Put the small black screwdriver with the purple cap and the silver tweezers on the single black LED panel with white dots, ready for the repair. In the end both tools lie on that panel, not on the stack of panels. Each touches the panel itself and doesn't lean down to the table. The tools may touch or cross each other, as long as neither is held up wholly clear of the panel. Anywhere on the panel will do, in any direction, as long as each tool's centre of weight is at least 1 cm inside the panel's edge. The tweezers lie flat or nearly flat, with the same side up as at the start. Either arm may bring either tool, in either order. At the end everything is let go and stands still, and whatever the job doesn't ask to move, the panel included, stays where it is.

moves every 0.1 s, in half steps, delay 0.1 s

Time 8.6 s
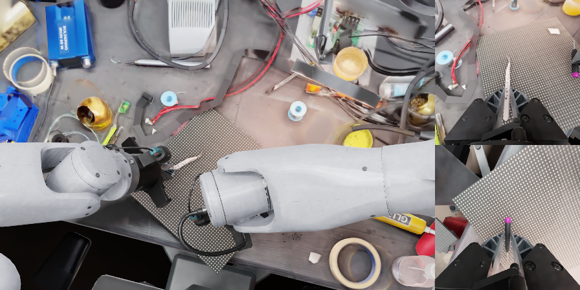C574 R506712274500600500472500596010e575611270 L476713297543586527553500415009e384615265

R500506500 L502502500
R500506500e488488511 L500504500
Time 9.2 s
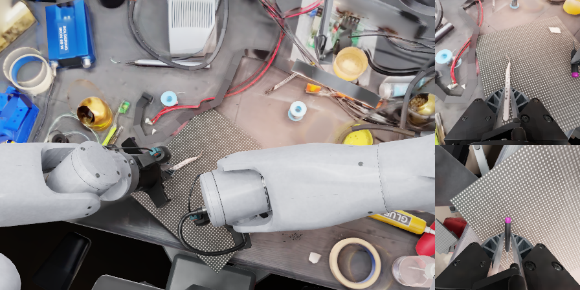C574 R506713274500600500473500596010e574609272 L476713297543586527553500415009e384615265

hold
R502500500500500500519 L500500500500500500520
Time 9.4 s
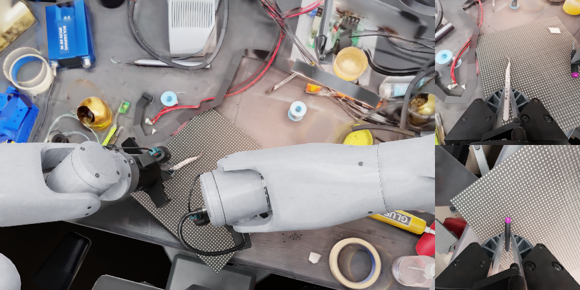C574 R506713274500600500473500596010e574609272 L476713297543586527553500415009e384615265

R502500502500500500519 L500500500500500500520
R500500502500500500514 L500500500500500500514
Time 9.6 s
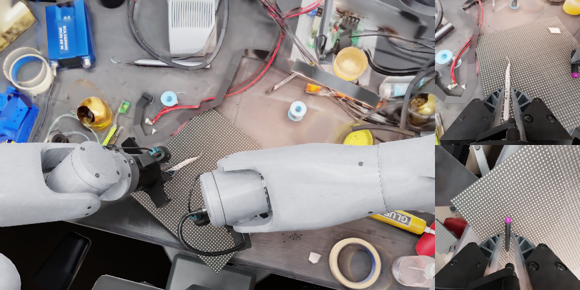C574 R506713273500600500473500596020e574609272 L476713297543586527553500415019e384615265

R500500500
hold
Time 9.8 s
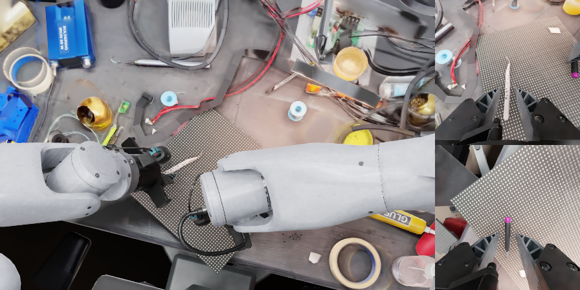C574 R506713274500600500473500596027e574609272 L476713297543586527553500415027e384615265

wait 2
R500480500500500500508 L500480500500500500509
R500460500500500500508 L500460500500500500509
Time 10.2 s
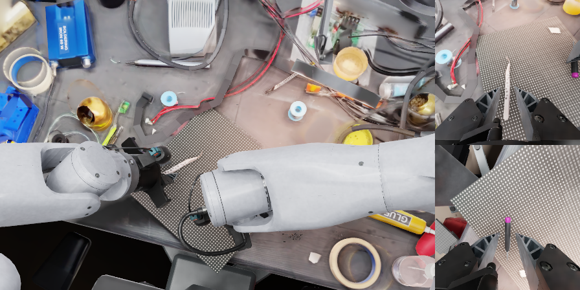C574 R506713273500600500473500596029e574609272 L476713297543586526553500415029e384615265

R513432505500500500512 L491432512502500500513
R526416506502500500509e525416501 L480416519502500500509
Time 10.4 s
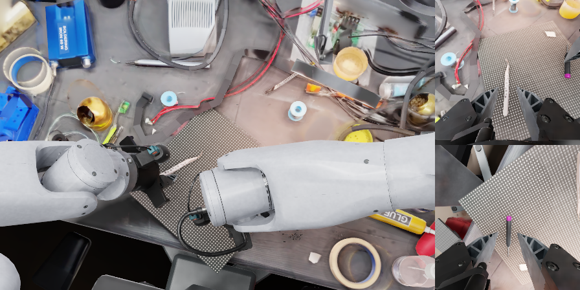C574 R506708273500600499473501596037e575605272 L476708297543587526553499415037e382612264

R546422512504500499513e535400490 L462422531502498500513
R563434516504498499509 L449434538502500500509
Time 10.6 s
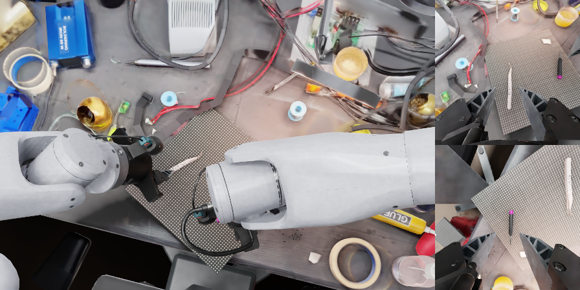C574 R509699273500600499473501596045e578597271 L473700298543586526553499415045e380606263

R546462512 L463462529502500502505
R517486511 L485486516
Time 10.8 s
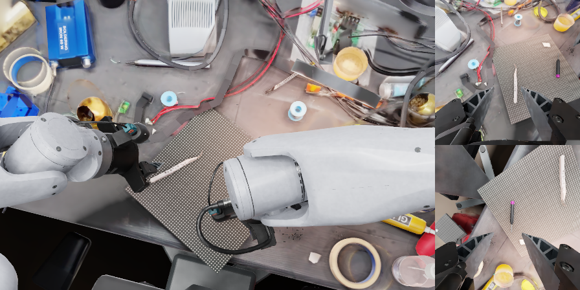C574 R515694274500600499472501596051e582590270 L469694302543586526552499415051e377600260

hold
hold
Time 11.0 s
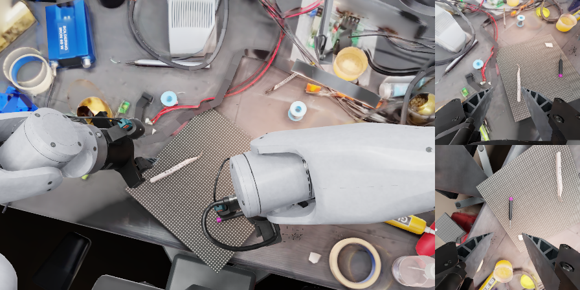C574 R516693275500600500473500596051e583588269 L468693302543586527553500415051e377599259

hold
hold
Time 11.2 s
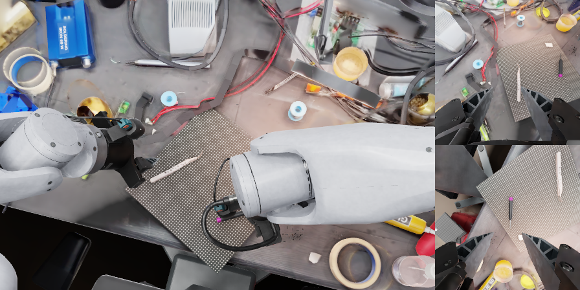C574 R516693275500600500473500596051e583588269 L468693302543586527553500415051e377599259

hold
hold
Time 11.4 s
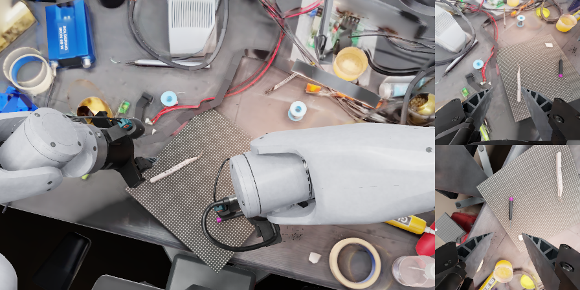C574 R516693275500600500473500596051e583588269 L468693303543586527553500415051e377599259

hold
hold
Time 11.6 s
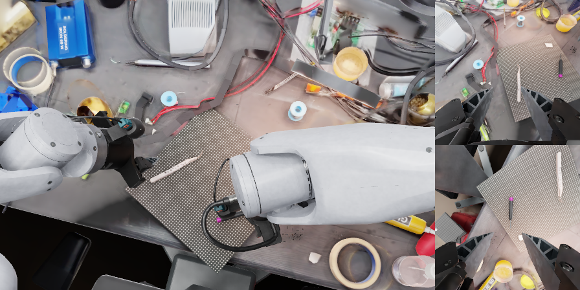C574 R516693275500600500473500596051e583588269 L468693303543586527553500415051e377599259

hold
hold
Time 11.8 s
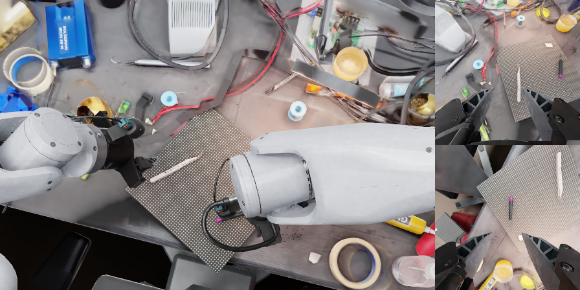C574 R516693275500600500473500596051e583588269 L468693303543586527553500415051e377599259

hold
hold
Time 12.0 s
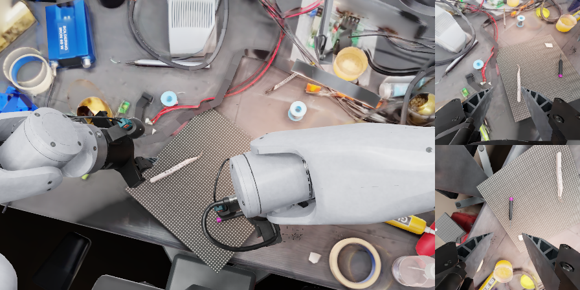C574 R516693275500600500473500596051e583588269 L468693303543586527553500415051e377599259

hold
hold
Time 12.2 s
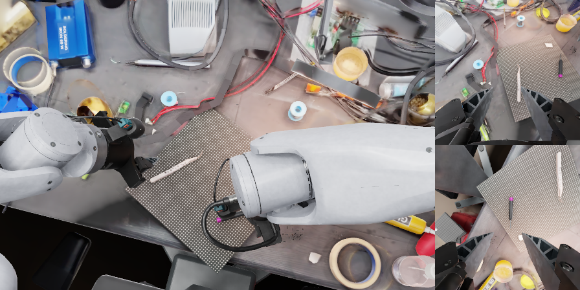C574 R516693275500600500473500596051e583588269 L468693303543586527553500415051e377599259

done
